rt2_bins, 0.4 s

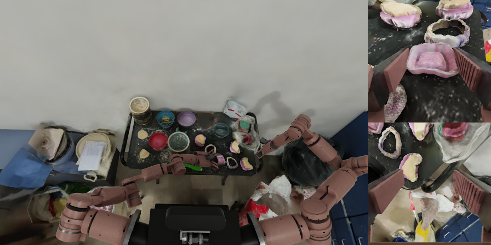R 405 -367 149, 15 14 -98, 69 -72 1, 66. L 401 -171 19, 20 -80 -56, -97 -24 1, 57. Camera -81 15 1317, 49 3 -87, 2 -100 -2

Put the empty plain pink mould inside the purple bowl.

0 128 128 128 128 128 128 45 126 126 154 128 128 128 203
